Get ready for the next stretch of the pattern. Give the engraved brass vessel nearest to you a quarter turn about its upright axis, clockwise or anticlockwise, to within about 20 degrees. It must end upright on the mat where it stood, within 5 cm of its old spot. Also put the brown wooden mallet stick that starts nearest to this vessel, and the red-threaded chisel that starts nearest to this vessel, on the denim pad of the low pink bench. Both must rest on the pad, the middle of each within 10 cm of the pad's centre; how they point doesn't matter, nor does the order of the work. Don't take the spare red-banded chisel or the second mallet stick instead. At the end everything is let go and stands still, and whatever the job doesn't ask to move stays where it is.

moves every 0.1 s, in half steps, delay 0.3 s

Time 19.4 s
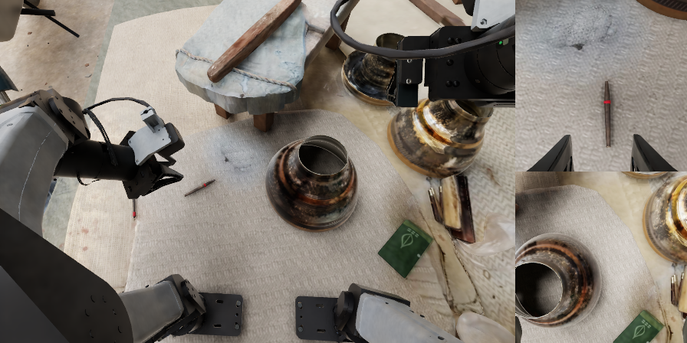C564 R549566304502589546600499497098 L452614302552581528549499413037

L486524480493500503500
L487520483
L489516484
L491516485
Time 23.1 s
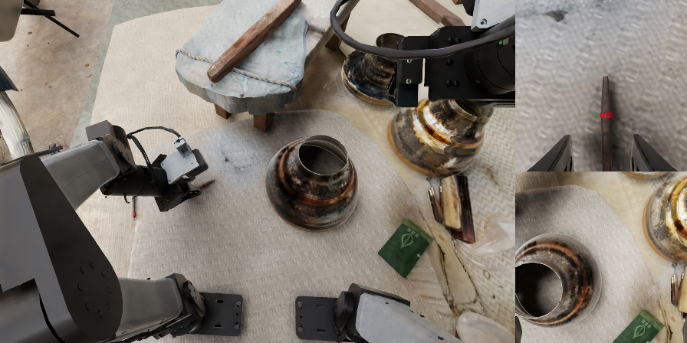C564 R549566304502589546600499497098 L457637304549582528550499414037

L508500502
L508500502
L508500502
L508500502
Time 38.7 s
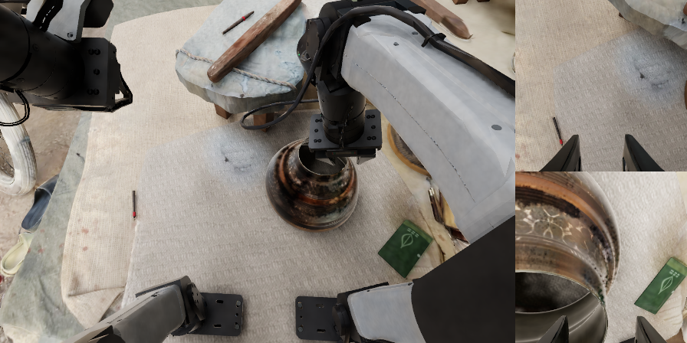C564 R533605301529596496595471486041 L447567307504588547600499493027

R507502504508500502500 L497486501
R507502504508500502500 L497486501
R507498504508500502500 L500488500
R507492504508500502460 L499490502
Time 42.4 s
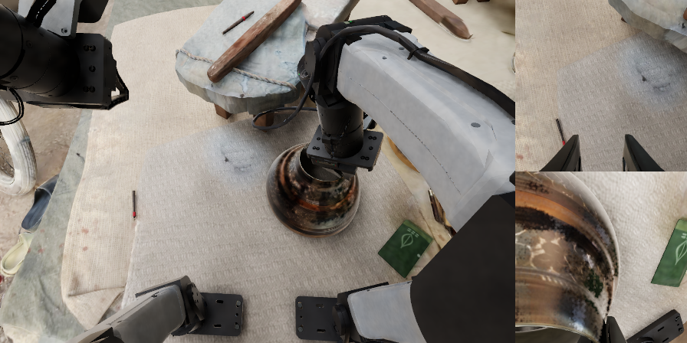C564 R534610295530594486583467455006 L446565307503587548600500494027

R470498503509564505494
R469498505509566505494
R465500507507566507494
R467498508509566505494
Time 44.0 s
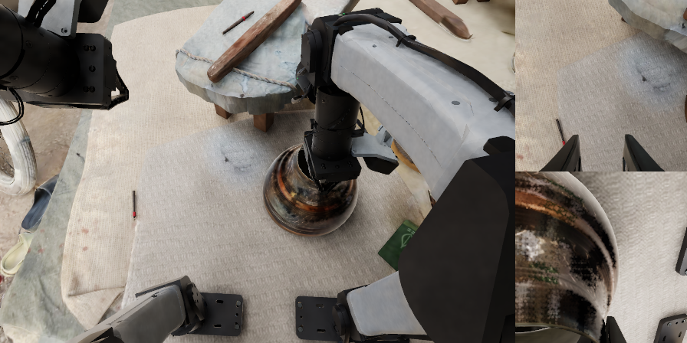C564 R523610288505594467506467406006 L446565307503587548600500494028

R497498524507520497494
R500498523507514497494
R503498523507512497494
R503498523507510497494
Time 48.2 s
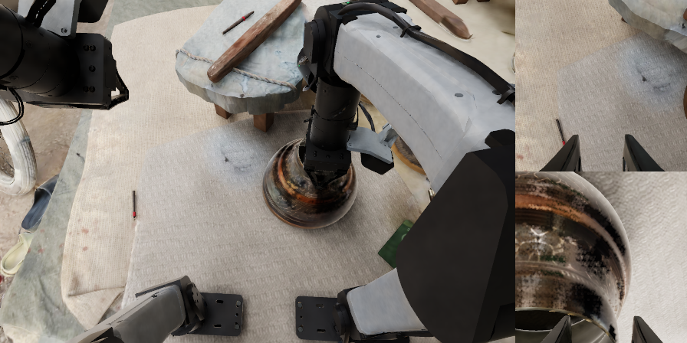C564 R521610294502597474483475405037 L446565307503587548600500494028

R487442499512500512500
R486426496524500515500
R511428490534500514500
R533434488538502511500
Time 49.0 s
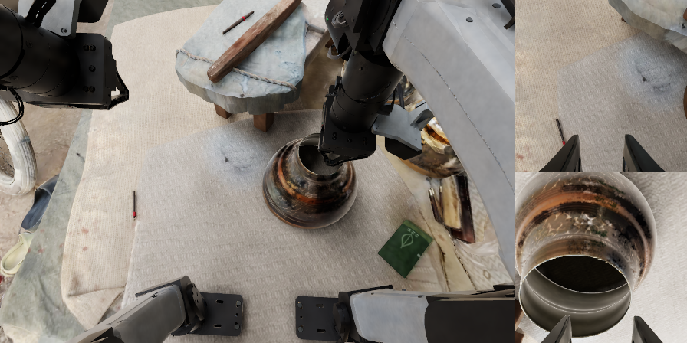C564 R526594300498600503480502402037 L446565307503587548600500494028

R533520476475486499500
R527520479471488498500
R523516489474488500500
R512512488480490502500
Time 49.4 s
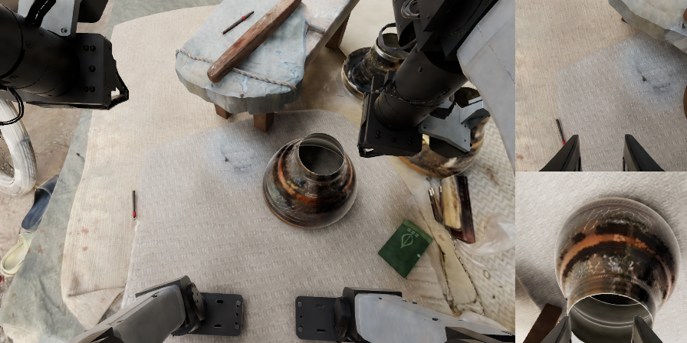C564 R538591300501599512477512403037 L446565307503587548600500494028

R507512488483492504500
R504514486487494506500
R504514486487494506500
R501514487487494506500
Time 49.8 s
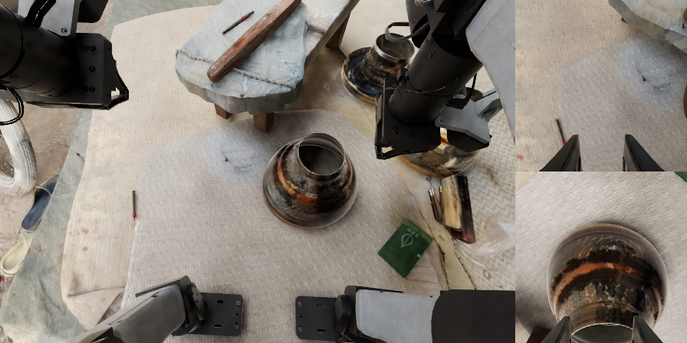C564 R544592301505600504480505402037 L446565307503587548600500494028

R501516487489494507500
R499516486489496507500
R495516485488496509500
R488516485488496509500
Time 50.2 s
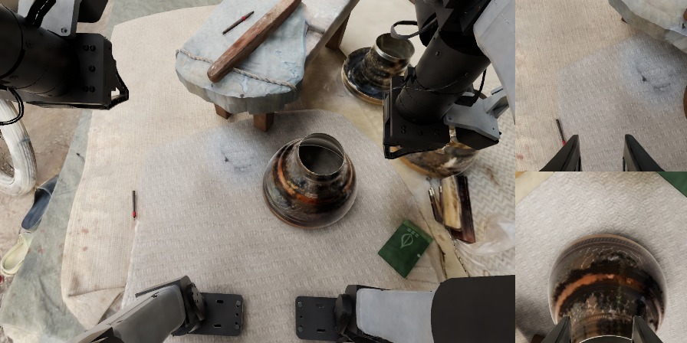C564 R547592301507600502481504402037 L446565307503587548600500494028

R485514486489496510500
R483512485489496510500
R483512485489496510500
R482512487491496511500
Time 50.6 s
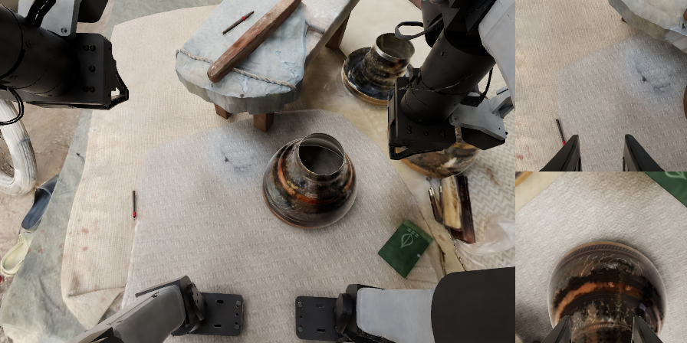C564 R550593301508600501481503402037 L446565307503587548600500494028

R482512487491496511500
R482512487491496511500
R481512486489496510500
R481512486489498510500
R482512487491498511500
R481512489491498511500
R481512486491498511500
R481512486491498511500
R481512486491498511500
R481512486491498511500
R481512486491498511500
R481512489491498511500
R485512491492498509500
R487512494493498507500
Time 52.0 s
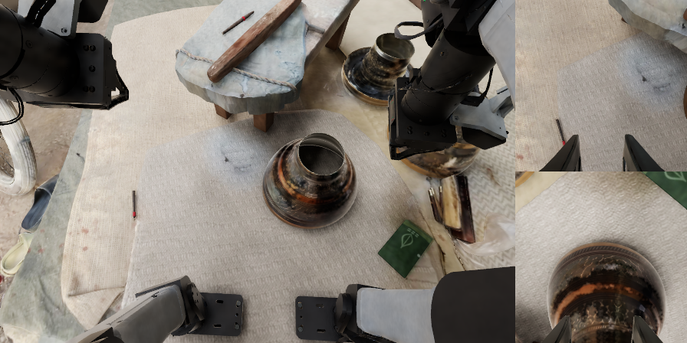C564 R550593300508600501481502402037 L446565307503587548600500494028

R490510494494498506500
R490508494495498504500
R491508495497498505500
R491508495497498505500
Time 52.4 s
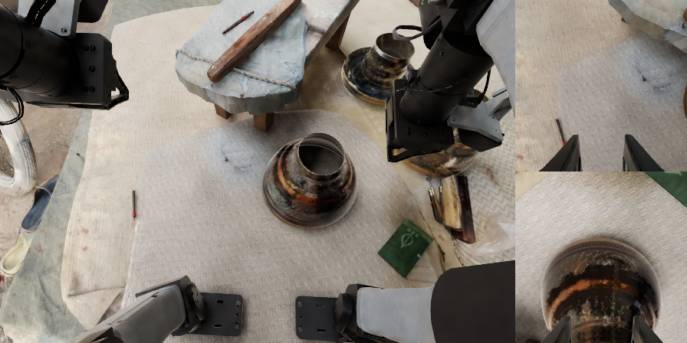C564 R549593300506600499481500402037 L446565307503587548600500494028

done
